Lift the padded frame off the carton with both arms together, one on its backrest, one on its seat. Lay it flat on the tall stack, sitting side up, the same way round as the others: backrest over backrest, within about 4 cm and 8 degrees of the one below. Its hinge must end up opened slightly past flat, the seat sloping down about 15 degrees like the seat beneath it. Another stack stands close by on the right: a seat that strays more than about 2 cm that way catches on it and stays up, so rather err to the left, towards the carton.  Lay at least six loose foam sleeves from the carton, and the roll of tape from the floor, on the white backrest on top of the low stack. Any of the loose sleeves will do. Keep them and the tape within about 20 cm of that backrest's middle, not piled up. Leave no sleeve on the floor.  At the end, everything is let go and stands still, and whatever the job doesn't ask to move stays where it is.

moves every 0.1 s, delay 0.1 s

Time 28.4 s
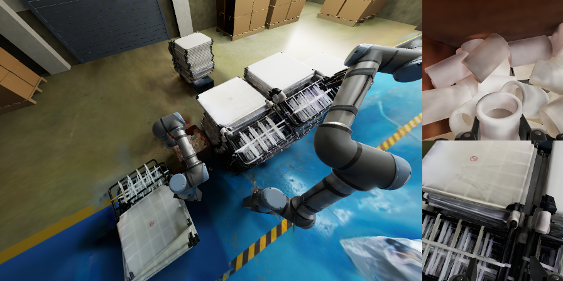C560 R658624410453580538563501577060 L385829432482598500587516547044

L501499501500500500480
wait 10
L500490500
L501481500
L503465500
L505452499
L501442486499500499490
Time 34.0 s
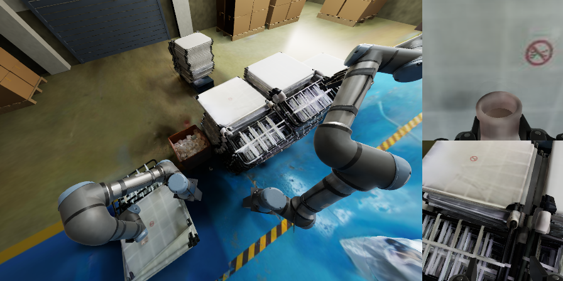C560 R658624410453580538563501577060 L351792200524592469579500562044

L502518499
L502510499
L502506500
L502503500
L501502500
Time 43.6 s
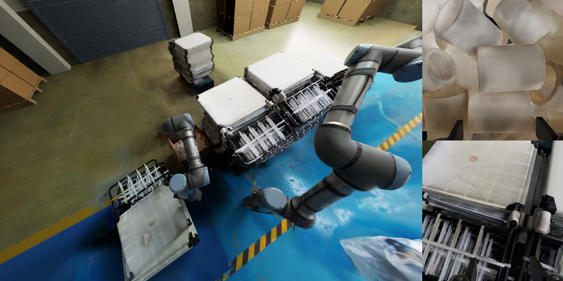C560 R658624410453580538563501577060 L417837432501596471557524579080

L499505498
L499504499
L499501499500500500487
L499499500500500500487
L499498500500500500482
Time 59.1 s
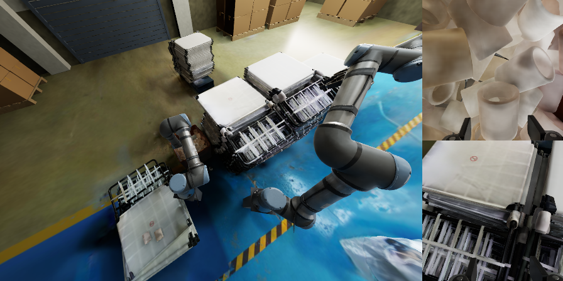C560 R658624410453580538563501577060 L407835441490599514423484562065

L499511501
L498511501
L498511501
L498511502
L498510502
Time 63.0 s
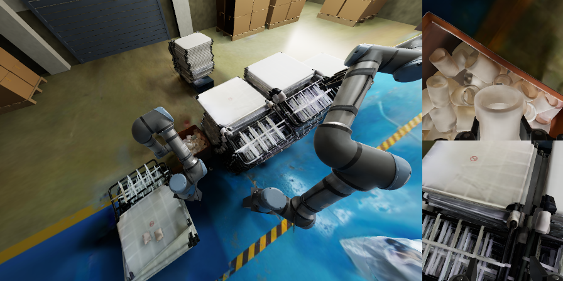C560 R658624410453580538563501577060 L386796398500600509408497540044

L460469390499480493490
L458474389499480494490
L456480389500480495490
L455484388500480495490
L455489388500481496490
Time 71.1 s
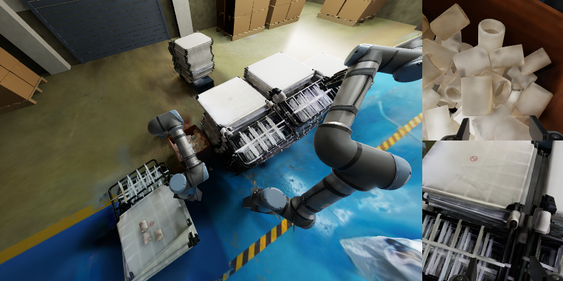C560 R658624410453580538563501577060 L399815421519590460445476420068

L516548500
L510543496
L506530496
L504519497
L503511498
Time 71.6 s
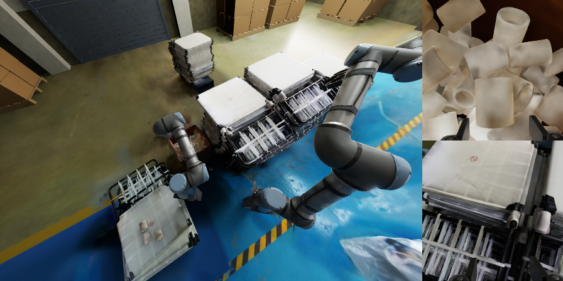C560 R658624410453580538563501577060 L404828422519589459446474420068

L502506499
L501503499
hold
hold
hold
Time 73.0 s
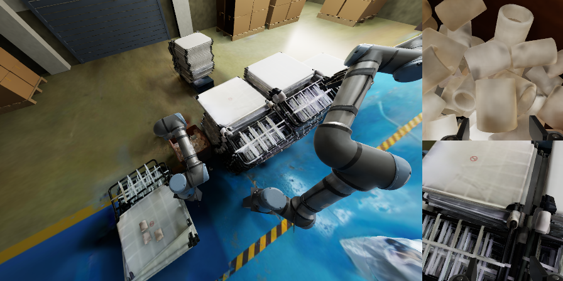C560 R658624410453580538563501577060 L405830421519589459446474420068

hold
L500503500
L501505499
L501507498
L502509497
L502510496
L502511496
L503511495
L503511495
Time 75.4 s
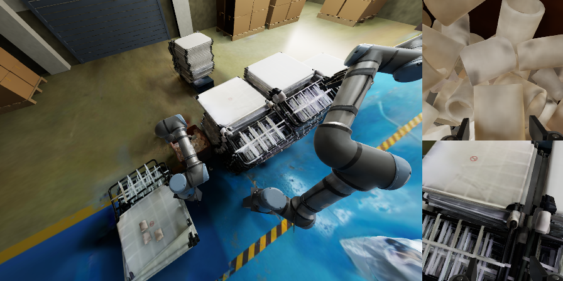C560 R658624410453580538563501577060 L407839418518589459446474420068

L500499500500500500485
L499498501500500500471
L499497501500500500473
L499497501500500500477
L499498501500500500477
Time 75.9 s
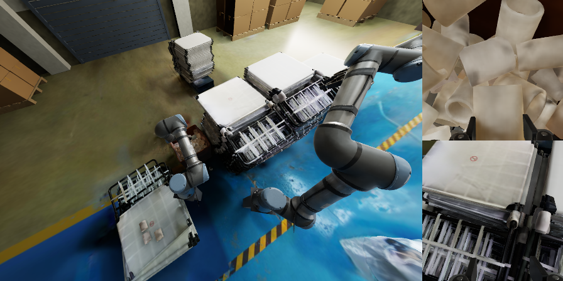C560 R658624410453580538563501577060 L407838418518589459446474420051

L499499501500500500481
L499500501500500500481
L499500501500500500481
L498491503
L498482505
L496466509
L495452511
L490440499501501499490
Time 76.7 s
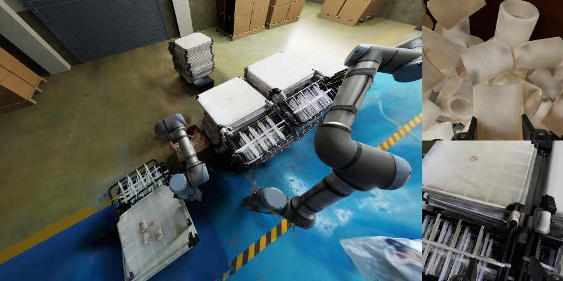C560 R658624410453580538563501577060 L406834419518589459446474420050

L485433487502502497490
L479428463503504495490
L475427443504505493490
L478429424505507492490
L481432411506508491490
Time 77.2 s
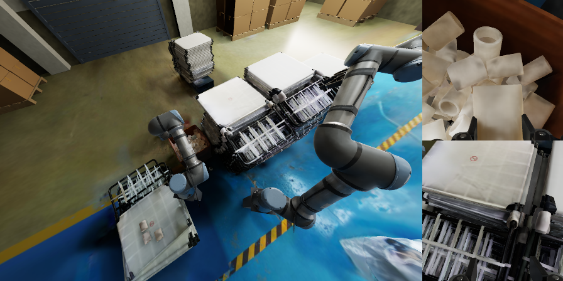C560 R658624410453580538563501577060 L401814413521589460443478421050

L483439402507508491490
L484444396507508491490
L481453392507508492490
L477460389507507493490
L472469387507506495490
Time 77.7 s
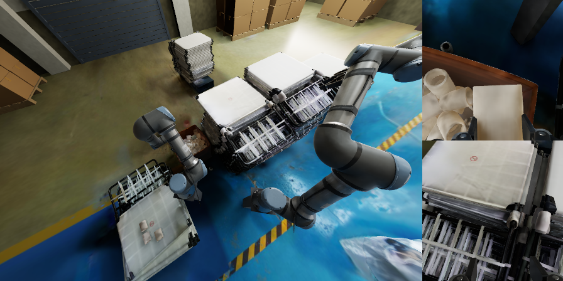C560 R658624410453580538563501577060 L396796384526590465435489425050

L468475386506506496490
L464482386505505497490
L462486386504504498490
L462490386503503498490
L462493385502502499490
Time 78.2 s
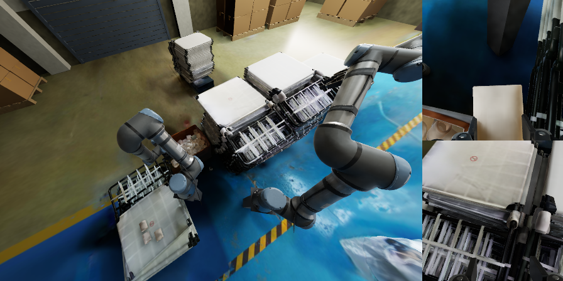C560 R658624410453580538563501577060 L386789349528591469430497429050

L464494384502501499490
L466495384
L467495383503501499490
L469494383504501499490
L469494382505502499490
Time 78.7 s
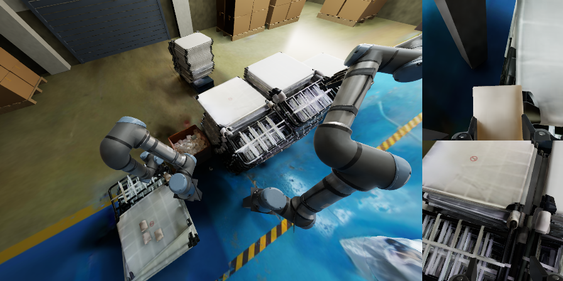C560 R658624410453580538563501577060 L375787315528591471429500430050

L470494382506502500490
L470495382507503501490
L470496382507503503490
L471496381507504504490
L473497380506504505490
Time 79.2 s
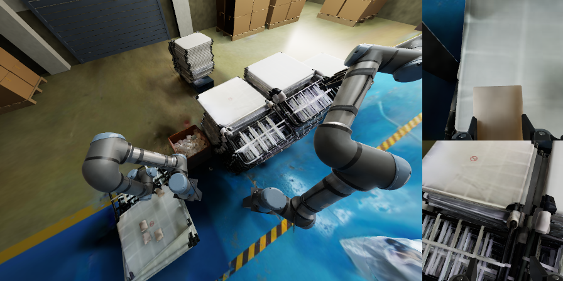C560 R658624410453580538563501577060 L366785280527593476427504432050

L480498380505505506490
L485498379503505507490
L494501387502505506490
L501503395501505505490
L505508413500504504490
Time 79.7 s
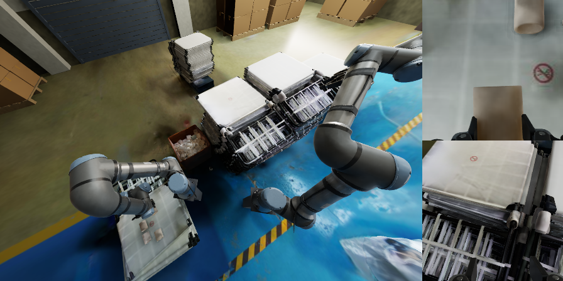C560 R658624410453580538563501577060 L360784245520596480424503436050

L508513430499503503490
L507526453499502502490
L505536471
L503538484
L502536492
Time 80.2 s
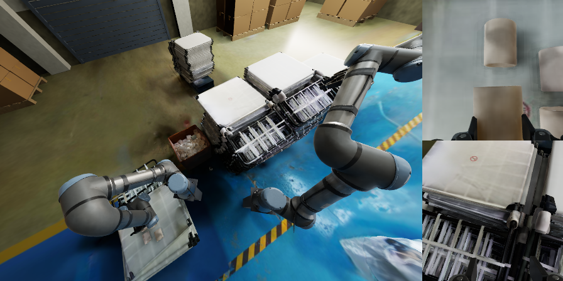C560 R658624410453580538563501577060 L362790225517596479422500438050

L501526496
L501517498
L500510499
L500505499
L500503499
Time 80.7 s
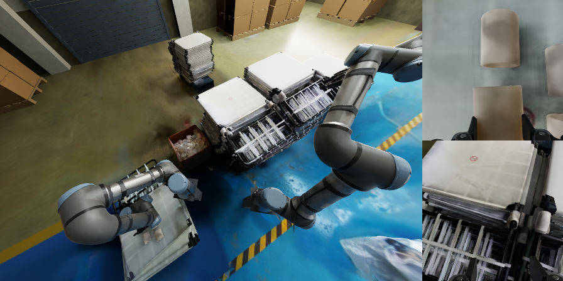C560 R658624410453580538563501577060 L362797224517596479421500438050

hold
hold
hold
L500501499500500500518
L500500499500500500518
L500500500500500500518
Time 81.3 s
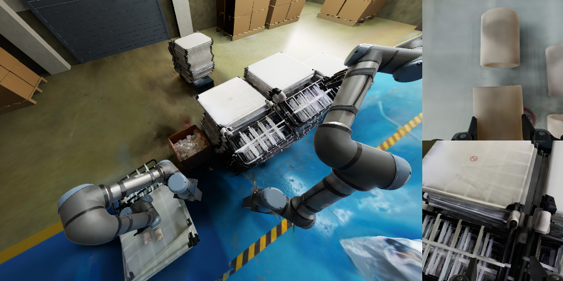C560 R658624410453580538563501577060 L363797224517596479421500438050

L499499500500500500518
L498489502500500500513
L496480504
L494469508
L493462512
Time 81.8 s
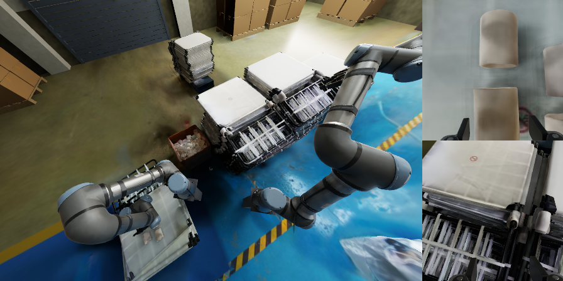C560 R658624410453580538563501577060 L362795224517596479421500438068

L493466532501497500500
L494471551501495501500
L499481576502491501500
L503489595502488500500
L513495608502486500500
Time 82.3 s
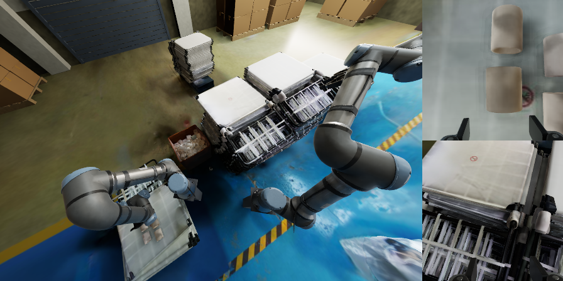C560 R658624410453580538563501577060 L360786235517597480424500435068

L522499614501485499500
L532502616500484498500
L539503616499484498500
L543503615499483498500
L545503615498484499500
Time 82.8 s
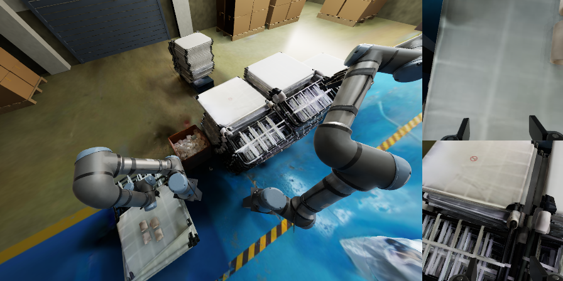C560 R658624410453580538563501577060 L365786269520597484435501424068

L545503615498484500500
L545503615498485501500
L545503615498486502500
L544503615499487503500
L545503615500488503500
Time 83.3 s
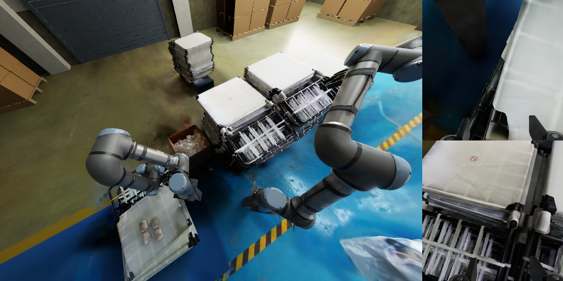C560 R658624410453580538563501577060 L377787304522596486448500414068

L545502615501490503500
L547503614502490503500
L549504613502490503500
L551508613502488502500
L552512612502487501500
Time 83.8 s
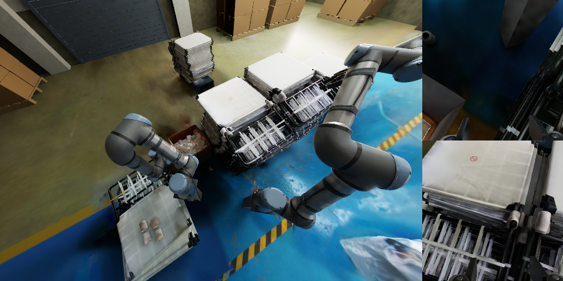C560 R658624410453580538563501577060 L389788339520597489458499409068

L548521612502484500500
L543528612502482500500
L529541609502479500500
L517552606502477500500
L507564600502476499500
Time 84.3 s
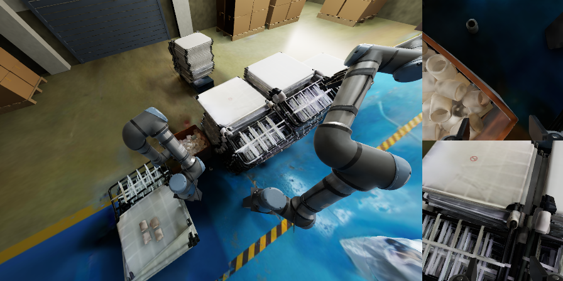C560 R658624410453580538563501577060 L401795373520598495475500403068

L501573595502476499500
L501577579502479499500
L503579565502482499500
L506577544501487499500
L507574527501492500500
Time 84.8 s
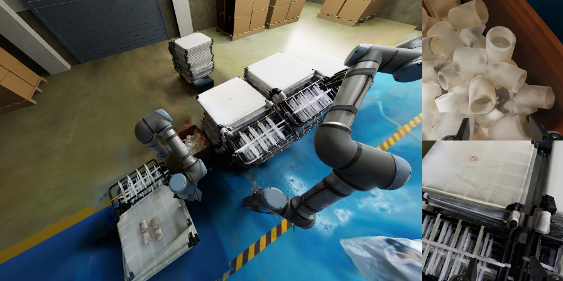C560 R658624410453580538563501577060 L401816399521598502497503400068

L507561514500496500500
L506550507
L505533503
L504520501
L502511500
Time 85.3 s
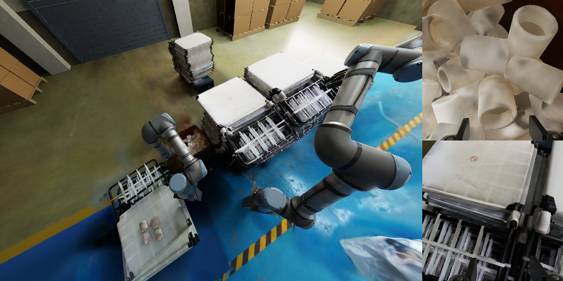C560 R658624410453580538563501577060 L403833404521598503502503400068

L502505500
L501503500
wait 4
L501502500
L502505500
L502507501
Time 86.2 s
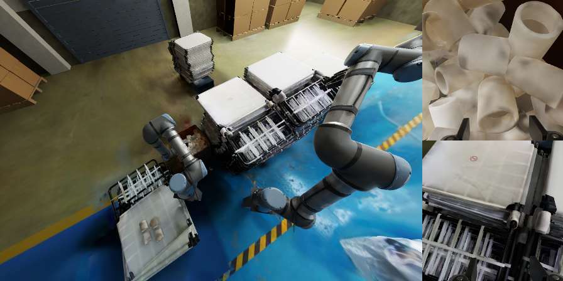C560 R658624410453580538563501577060 L403836404521598503502503400068

L502508501
L502509501
L502509500
L502510500
L502510500
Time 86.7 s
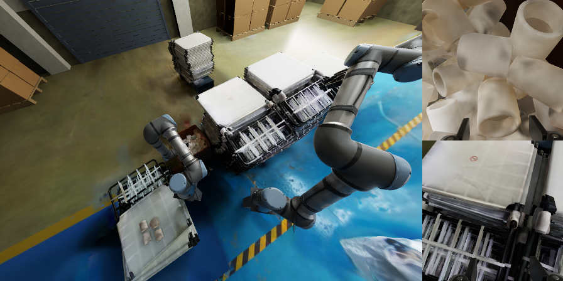C560 R658624410453580538563501577060 L404838404521598503502503400068

L502510500
L502510500
L502509500
L502509501
L502509501
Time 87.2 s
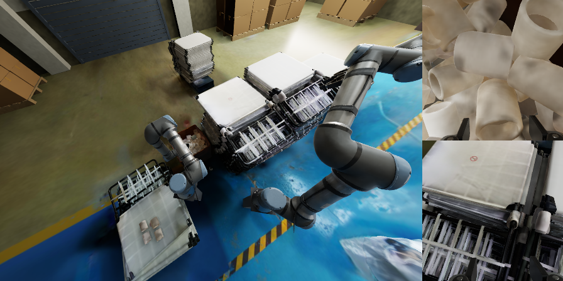C560 R658624410453580538563501577060 L405841404521598503502503400068

L502509501
L502509500
L502508500
L502507500
L502507500
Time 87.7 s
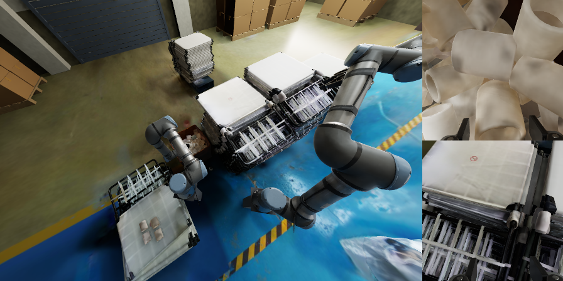C560 R658624410453580538563501577060 L405844405521598503502503400068

L501505500
L501503500
L500501500501500500489
L500499500501500500489
L500498500500500500484
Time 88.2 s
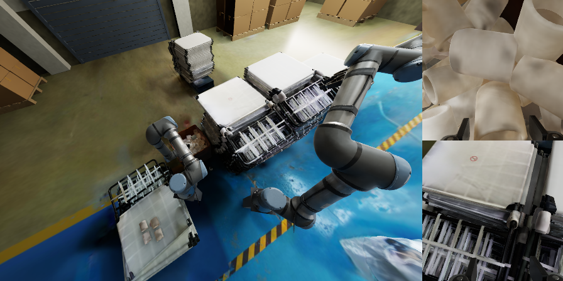C560 R658624410453580538563501577060 L405845405521598503502503400068

L500497500500500500484
L500496499500500500471
L499495499500500500473
L499495500500500500477
L499496500500500500478
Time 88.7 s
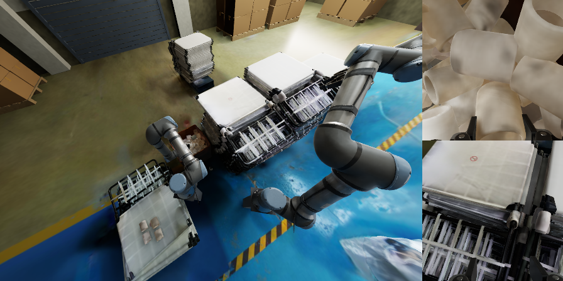C560 R658624410453580538563501577060 L406845405521598504502503400050

L499497500500500500482
L499498500500500500482
L499498500500500500482
hold
hold
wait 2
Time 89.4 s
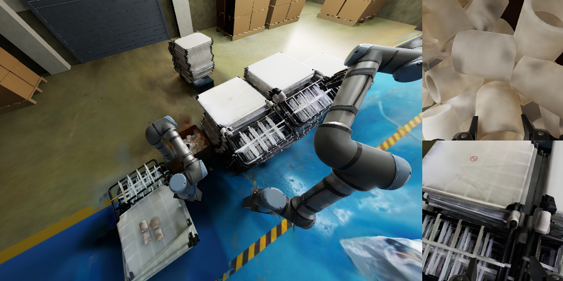C560 R658624410453580538563501577060 L405844405521598504502503400048

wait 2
L499492499
L498482500
L495459499500499499490
L493439498
L493419487500488497490
L493404476500479494490
L496399463500468491490
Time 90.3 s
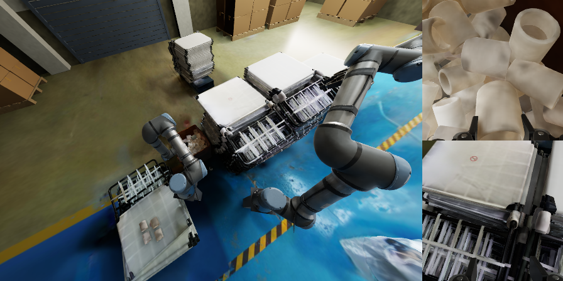C560 R658624410453580538563501577060 L404830404522597504505503400048

L499398453500460488490
L490407442500455487490
L480417433500452487490
L462433424500453488490
L448447417501454489490
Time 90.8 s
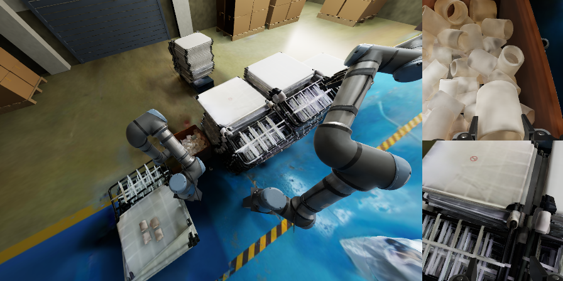C560 R658624410453580538563501577060 L400801389529594515545500411048

L438462411501458491490
L433472407502461493490
L432481403503464494490
L433487400503467496490
L436491397504467497490
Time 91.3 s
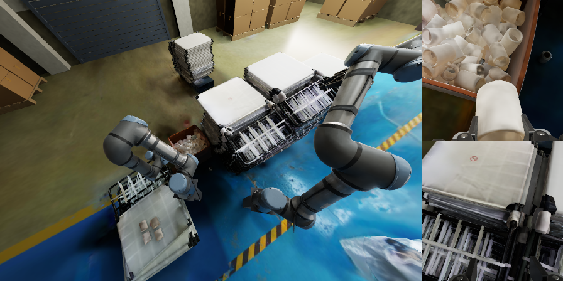C560 R658624410453580538563501577060 L382789362528591529578496438048

L438494395504467497490
L440496393505466498490
L440496392505465499490
L440497392506465500490
L440497392506464501490
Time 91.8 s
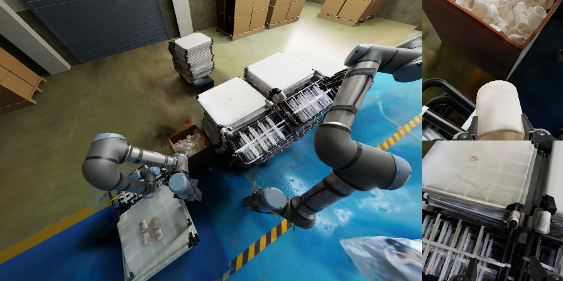C560 R658624410453580538563501577060 L363787330518589541595496468048

L439497392506464501490
L438497391506463502490
L438497390506464502490
L439497390506464503490
L441496388506465503490
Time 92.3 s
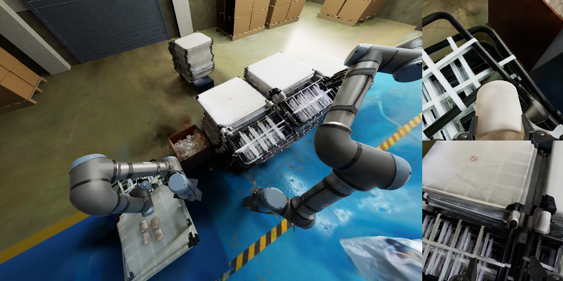C560 R658624410453580538563501577060 L345786298499586550600498506048

L444495387506466503490
L450495385506466503490
L455495383506467503490
L464497389505470503490
L471499395505472503490
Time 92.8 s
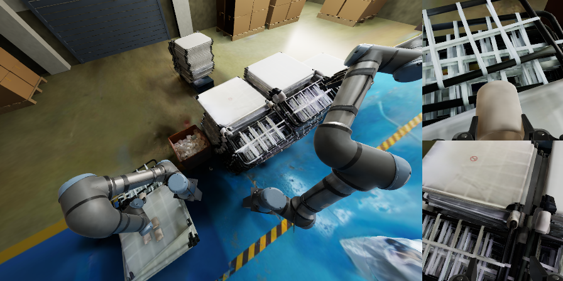C560 R658624410453580538563501577060 L329785264478583551592500540048

L480504412504478503490
L486509428503482502490
L492523451502488501490
L495535470501492501490
L497537483501496501490
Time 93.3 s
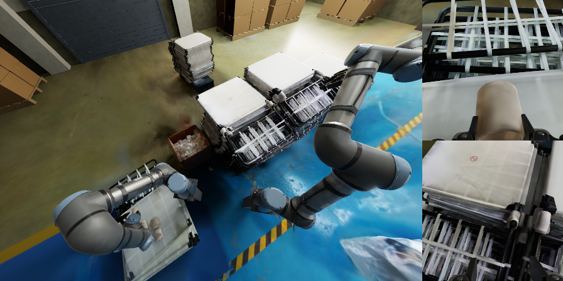C560 R658624410453580538563501577060 L323787239465580548580500559048

L498536492
L499527496
L499518498
L500510499
L500505500
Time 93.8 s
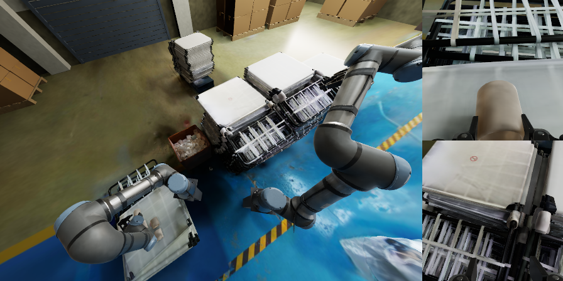C560 R658624410453580538563501577060 L323796236463580548579500562048

L500503500
hold
hold
hold
L499501500500500500518
L499500500500500500518
